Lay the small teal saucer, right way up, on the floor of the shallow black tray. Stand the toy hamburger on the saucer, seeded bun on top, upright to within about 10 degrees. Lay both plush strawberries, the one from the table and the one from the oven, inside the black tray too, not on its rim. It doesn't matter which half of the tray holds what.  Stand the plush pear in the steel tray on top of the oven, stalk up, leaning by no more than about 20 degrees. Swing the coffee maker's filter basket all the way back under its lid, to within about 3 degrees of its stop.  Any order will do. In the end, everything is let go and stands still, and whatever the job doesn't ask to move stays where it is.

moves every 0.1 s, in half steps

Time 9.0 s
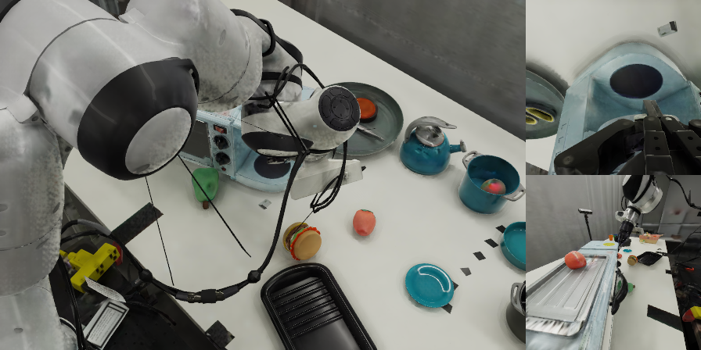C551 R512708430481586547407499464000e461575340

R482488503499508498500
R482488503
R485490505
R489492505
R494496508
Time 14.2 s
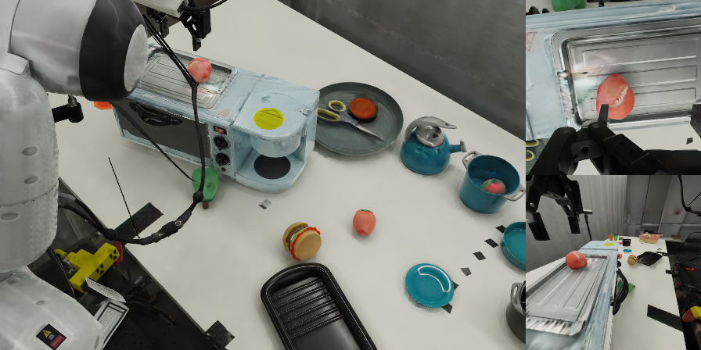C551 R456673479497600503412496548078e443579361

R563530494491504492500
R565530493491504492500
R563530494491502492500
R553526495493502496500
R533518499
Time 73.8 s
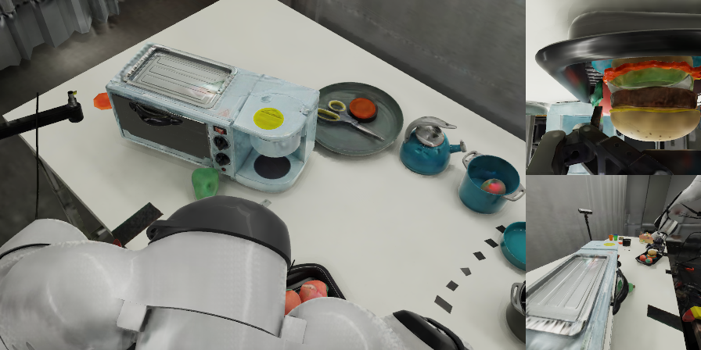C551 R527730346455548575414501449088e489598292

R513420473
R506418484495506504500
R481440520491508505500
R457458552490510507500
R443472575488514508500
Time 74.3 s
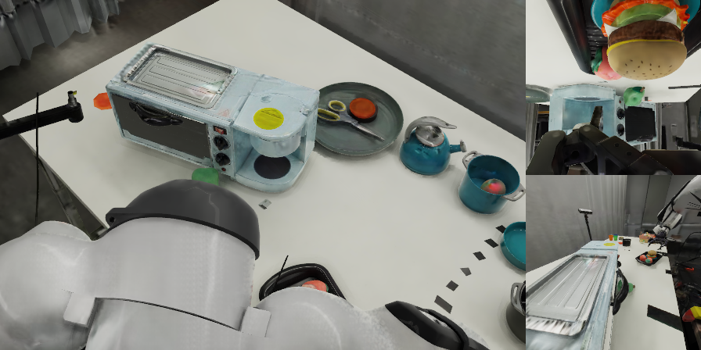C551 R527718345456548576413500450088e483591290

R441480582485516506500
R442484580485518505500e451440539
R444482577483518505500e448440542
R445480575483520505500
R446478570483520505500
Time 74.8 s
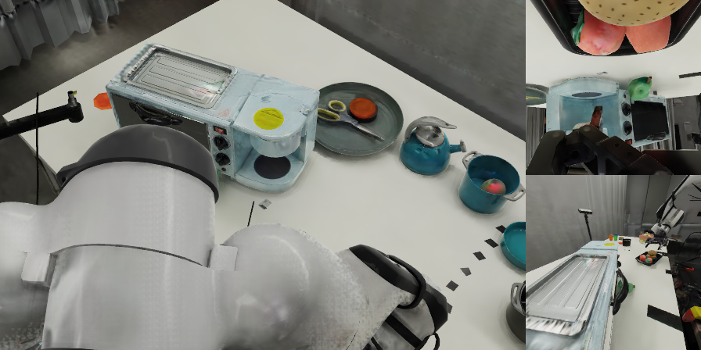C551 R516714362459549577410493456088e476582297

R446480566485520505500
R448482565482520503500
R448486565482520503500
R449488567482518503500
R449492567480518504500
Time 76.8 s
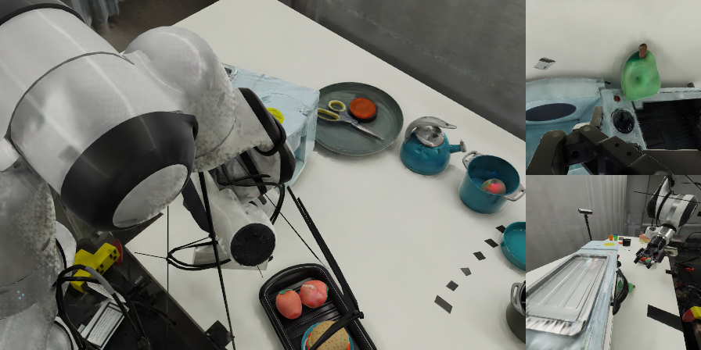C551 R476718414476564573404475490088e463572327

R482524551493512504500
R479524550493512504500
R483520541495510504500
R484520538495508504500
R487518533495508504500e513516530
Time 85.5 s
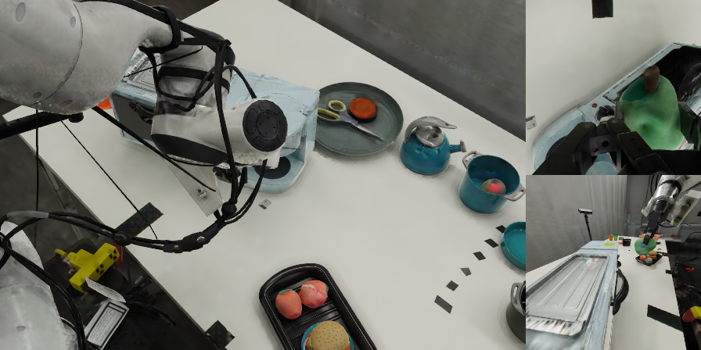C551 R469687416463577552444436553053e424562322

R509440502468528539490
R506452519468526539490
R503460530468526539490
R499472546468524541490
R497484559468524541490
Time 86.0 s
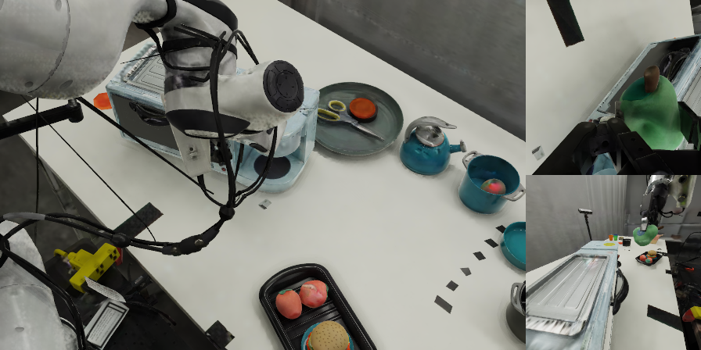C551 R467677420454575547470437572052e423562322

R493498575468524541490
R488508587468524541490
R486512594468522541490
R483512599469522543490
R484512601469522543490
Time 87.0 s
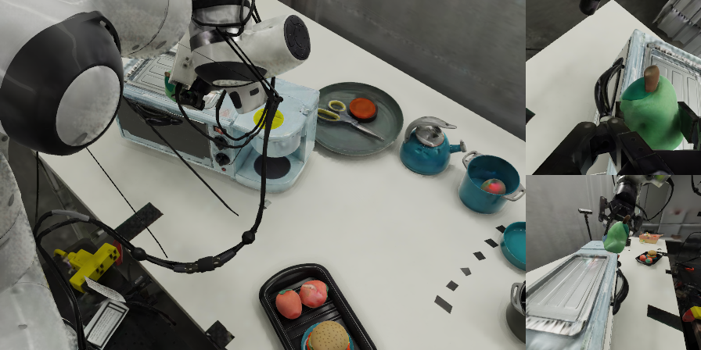C551 R456675452436564542522463590052e446569338

R484510603468522541490
R484510603469522543490
R485510605471524542490
R485512605471524542490
R494510579479518533490
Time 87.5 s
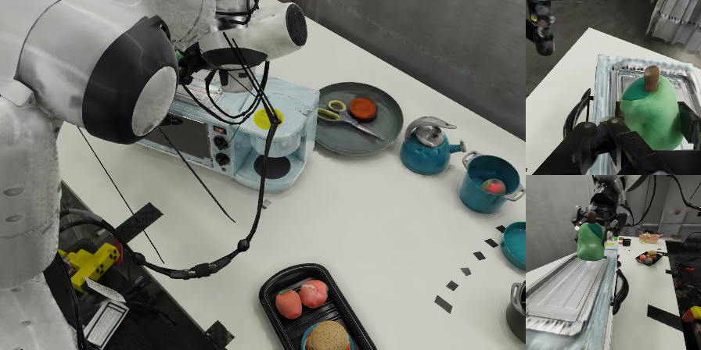C551 R451675468429557542541485590052e454575348

R496518572482516530490
R499524567483516528490
R503522553488512522490
R506534540492510517490
R510540528495508512490
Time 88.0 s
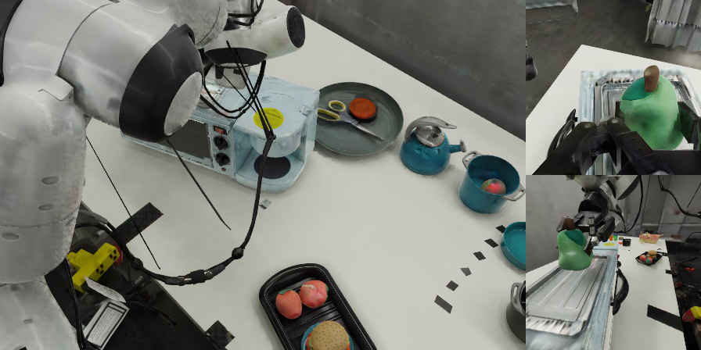C551 R448678475425552542547496588052e459581353

R515544523495506510490
R516542520496506507490
R516538520497506505490
R516536520497504505490
R516534518
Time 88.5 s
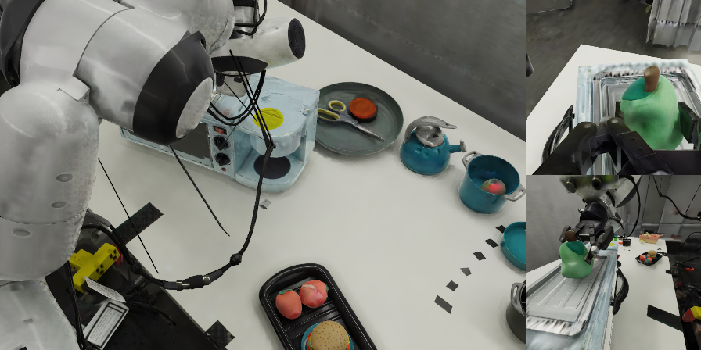C551 R448683476424550542548499588052e461584355

R516536518
R517538516
R517532514
R517528514
R517522514
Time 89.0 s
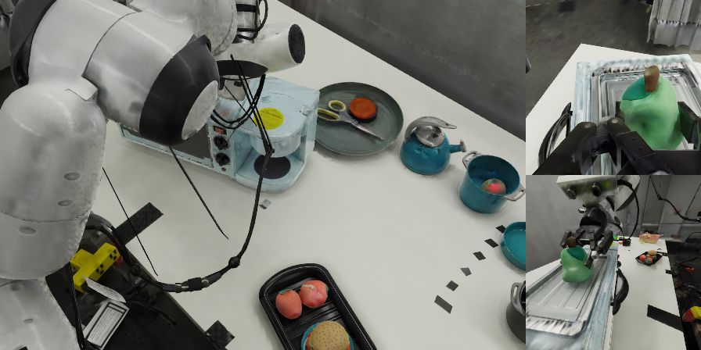C551 R448685476424550542548500588052e462585357

R517520514
R517518514
R519518513
R515518510
R511514507
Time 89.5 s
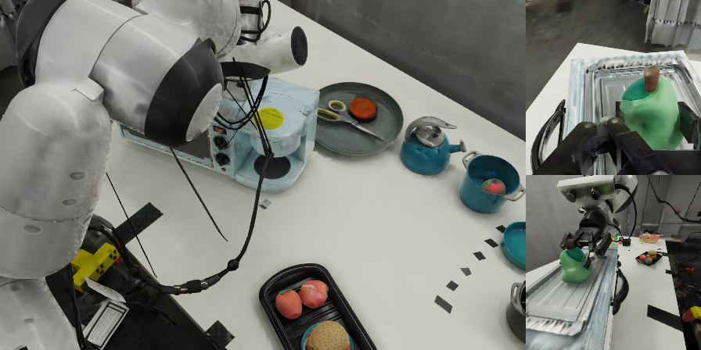C551 R449687478424549543549500587052e463586357

R506510505
R502506501
R499506496
R498506494
R498504494
R498504494
R498504494
R498504494
R498504494
R498504494
R498504494
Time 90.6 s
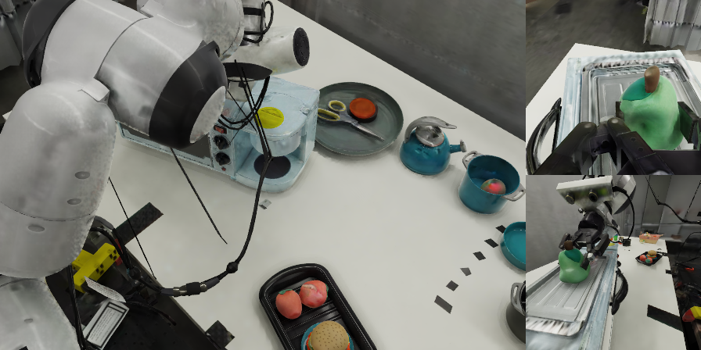C551 R450687479424549543549500587052e464588358

R498504494499500498530
R498504494499500498530
R498504494499500498530
R498498499500500500522
R513462496502502499512
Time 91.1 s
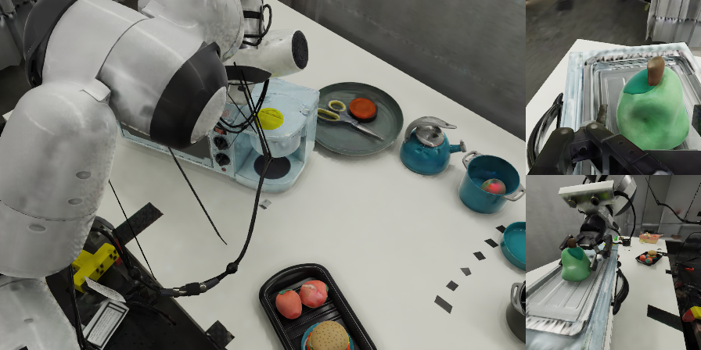C551 R450689478424550542549500587081e464587358

R528430490
R544402481
R552380470
R555368461
R554364457
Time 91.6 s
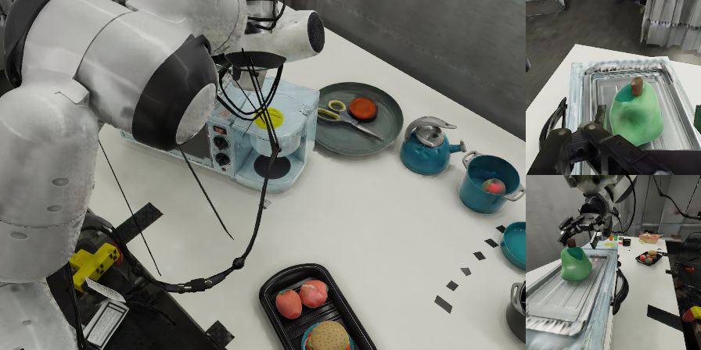C551 R458676475426550544550497587082e462583353

R536398466
R518434476
R502464485495498506500
R493480490495498506500
R493484492497498505500
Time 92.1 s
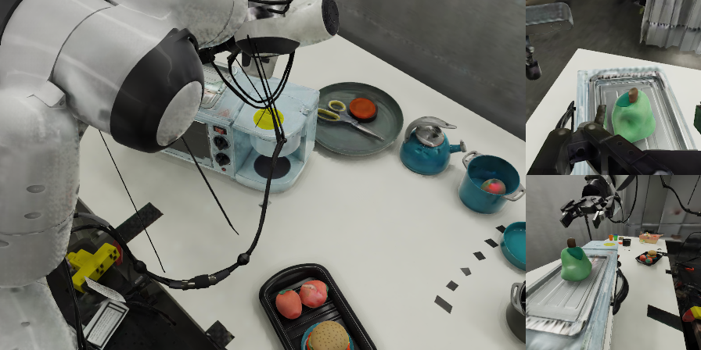C551 R462667472426551544550498587082e460579349

R496484495497500505500
R499484496
R501486498
R503486497
R502490499
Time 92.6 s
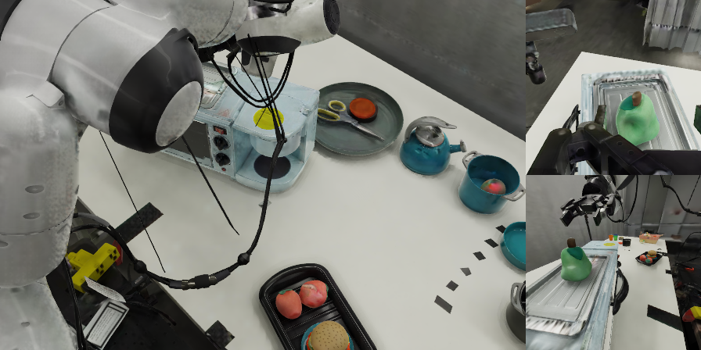C551 R461666472425550543549500587082e460579349

R502494499
hold
hold
hold
hold
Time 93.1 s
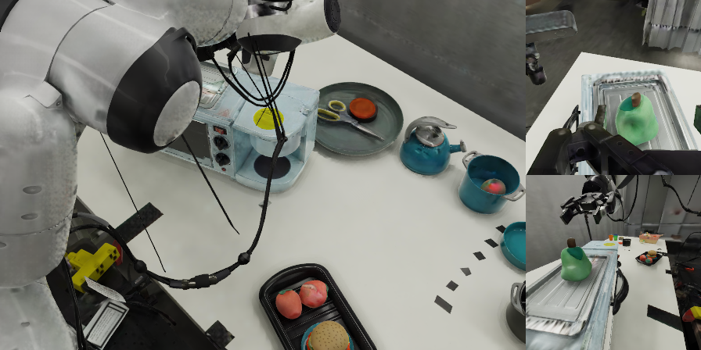C551 R461665472425550543550500587082e459578349

hold
hold
hold
hold
hold
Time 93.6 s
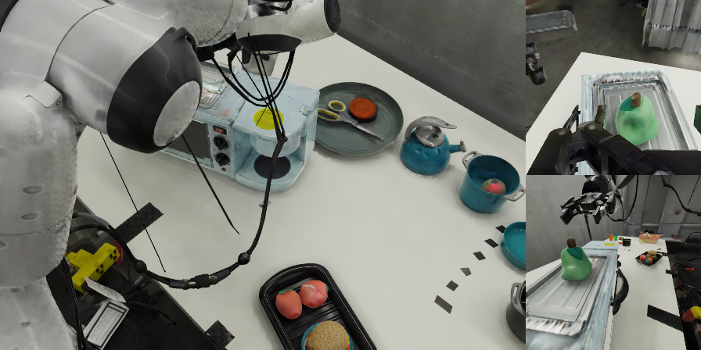C551 R461665472425550543550500587082e459578349

hold
hold
hold
hold
hold
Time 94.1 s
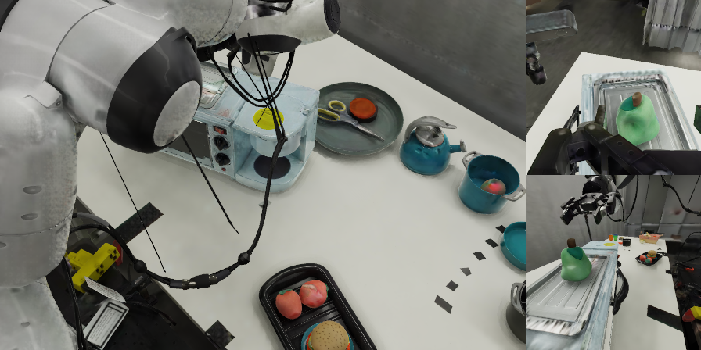C551 R461665471425550543550500587082e459578349

done
